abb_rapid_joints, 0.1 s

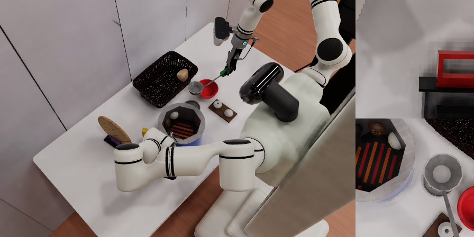R joints 80 46 44 111 -72 76 29, 290 -159 301, 13 11 -99, 64 -77 0, 18. L joints -53 -66 -6 -103 122 -24 163, 279 159 68, 14 -32 -94, 90 43 -2, 52. Camera -96 540 1202, 36 -39 -85, -74 -68 0
T_ROB_R: MoveAbsJ [80.1,45.7,43.9,110.7,-72.4,76.4,29.3], vmax, fine, tool0;
T_ROB_R: g_MoveTo 18.0;
T_ROB_L: MoveAbsJ [-53.3,-66.3,-6.0,-102.5,121.6,-24.2,163.3], vmax, fine, tool0;
T_ROB_L: g_MoveTo 52.3;

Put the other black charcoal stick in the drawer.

T_ROB_R: g_MoveTo 0.0;
T_ROB_L: MoveAbsJ [-59.2,-59.6,-3.4,-105.3,113.2,-24.2,168.0], vmax, fine, tool0;
T_ROB_L: g_MoveTo 52.7;
